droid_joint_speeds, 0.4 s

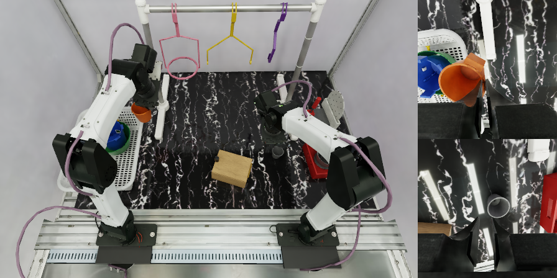R joints 23 96 71 -50 18 25, 314 -211 91, 35 -19 -92, -10 -98 16, 18. L joints -14 105 107 -66 -8 -4, 401 233 206, 46 4 -89, -12 -99 -10, 4. Camera -119 10 850, 51 2 -86, 0 -100 -2

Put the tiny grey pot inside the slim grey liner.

[0.00, 0.00, 0.00, 0.00, 0.00, -0.01, 0.79, 0.32, -0.03, 0.02, -0.08, -0.06, -0.14, 1.00]
